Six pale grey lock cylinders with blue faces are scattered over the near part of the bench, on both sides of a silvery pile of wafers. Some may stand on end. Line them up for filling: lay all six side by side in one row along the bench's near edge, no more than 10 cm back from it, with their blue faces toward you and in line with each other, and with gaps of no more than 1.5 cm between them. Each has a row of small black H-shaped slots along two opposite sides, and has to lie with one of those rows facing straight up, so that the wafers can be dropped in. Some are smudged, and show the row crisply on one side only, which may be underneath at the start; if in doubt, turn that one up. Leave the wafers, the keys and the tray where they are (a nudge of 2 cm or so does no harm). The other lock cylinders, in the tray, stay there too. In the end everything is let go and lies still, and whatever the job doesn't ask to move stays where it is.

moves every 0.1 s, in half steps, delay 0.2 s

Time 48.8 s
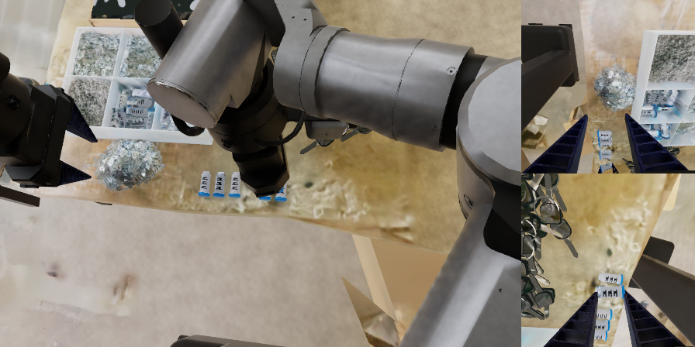C575 R480670287518597485508483402035e528581272 L421658294510599495507504600050e351585275

R476516500514516473490
R488518502509504480490
R501516504506502487490
R498510502
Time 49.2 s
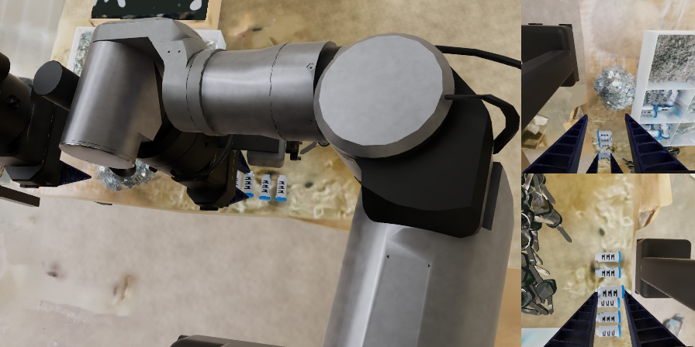C575 R474673287535593492493494400035e513582276 L421658294510599495507504600050e351585275

R500504502
hold
hold
hold
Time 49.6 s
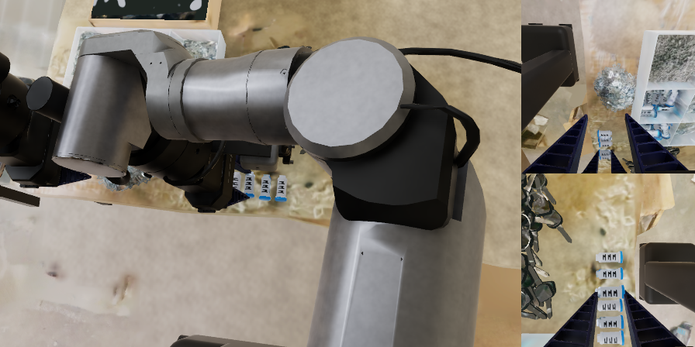C575 R474675287537593493493496400035e510584277 L421658294510599495507504600050e351585275

R500508500501502504490
R500516500499504508490
R502514498
R500508498
R500504500500498500516
R500504500500498500516
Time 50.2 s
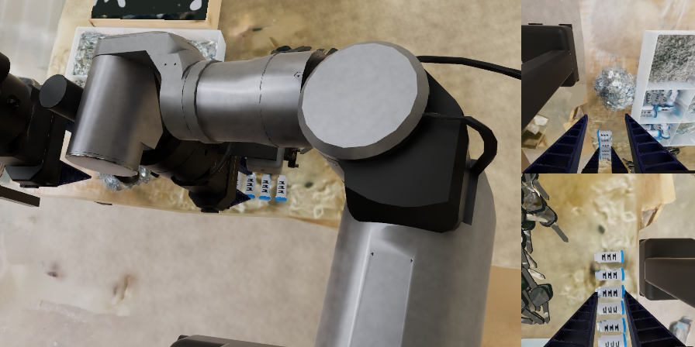C575 R474677287534594492491495400037e512585276 L421658294510599495507504600050e351585275

R500490500500500500511
R500478498
R498458500501500506500
R496444503502500510500
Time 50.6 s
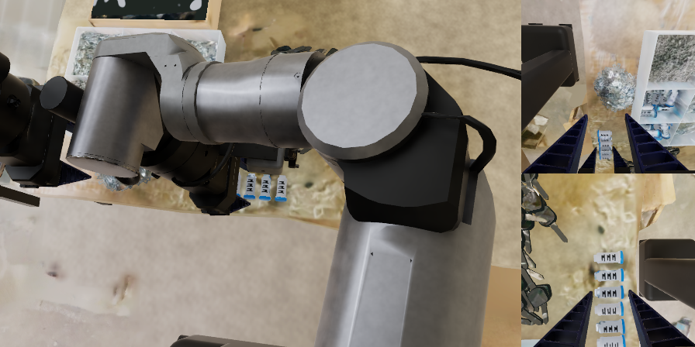C575 R474676287534594492491495400049e513583276 L421658294510599495507504600050e351585275

R507436505502500512500
R517434503503500516500
R551446504503500518500
R578456505503500518500
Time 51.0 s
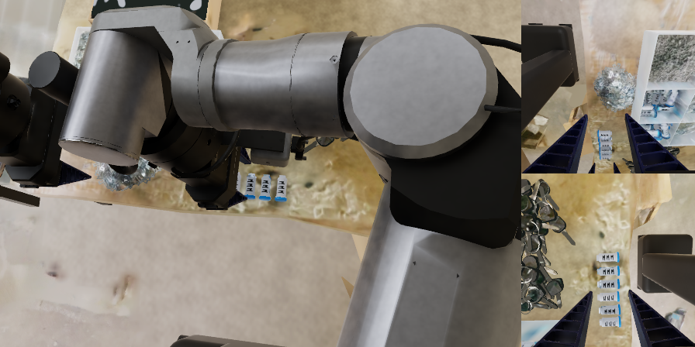C575 R476664288526596493491495401049e523577273 L421658294510599495507504600050e351585275

R600476503501500516500
R608490504501500518500
R614500503501502518500
R612500505501502518500
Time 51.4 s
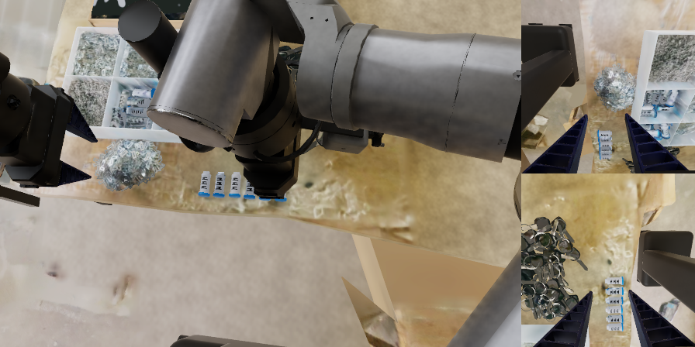C575 R496658289513599495492496400049e544571262 L421658294510599495507504600050e351585275

R598500506501502516500
R588500507502504512500
R556498505501504508500
R527498504
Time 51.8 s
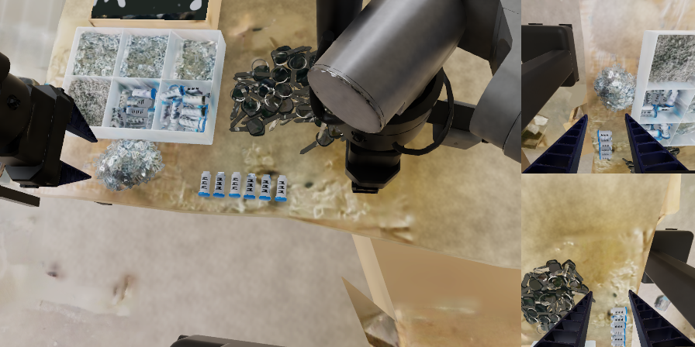C575 R517658290502600495493495400049e559569248 L421658294510599495507504600050e351585275

R507498503e507508491
Re505508495
hold
hold
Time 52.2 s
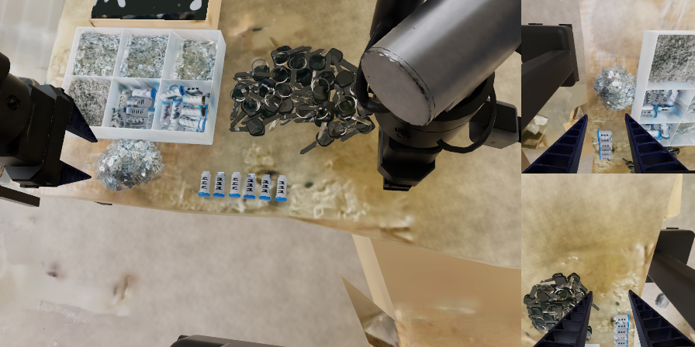C575 R521658291500600495491495400049e562569244 L421658294510599495507504600050e351585275

hold
hold
hold
hold
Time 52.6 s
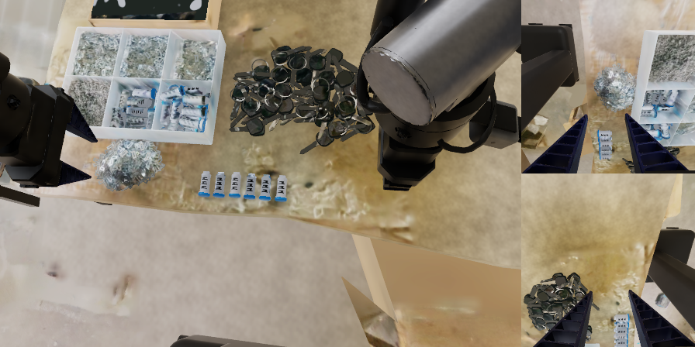C575 R521658291500600496491496400049e562570244 L421658294510599495507504600050e351585275

hold
hold
hold
hold
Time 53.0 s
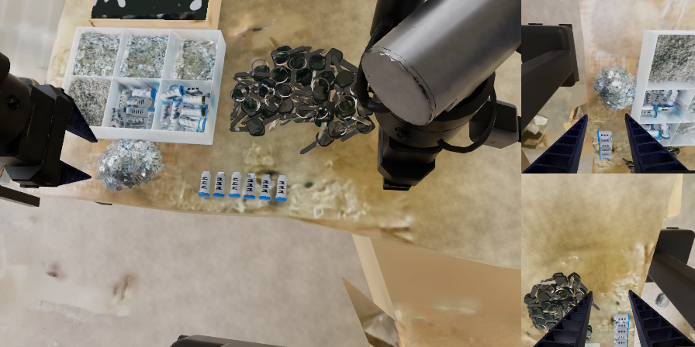C575 R521658291500600496491496400049e562570244 L421658294510599495507504600050e351585275

hold
hold
hold
hold
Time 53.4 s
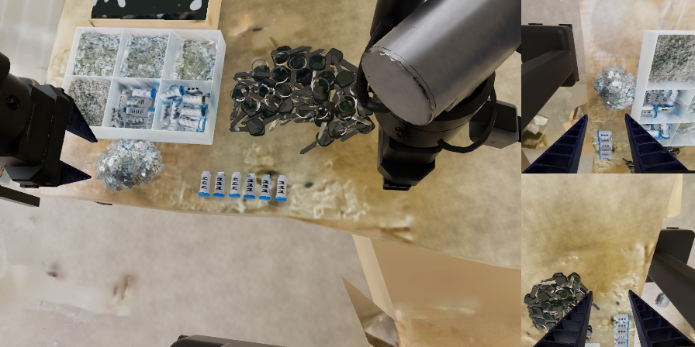C575 R521658291500600496491496400049e562570244 L421658294510599495507504600050e351585275

done
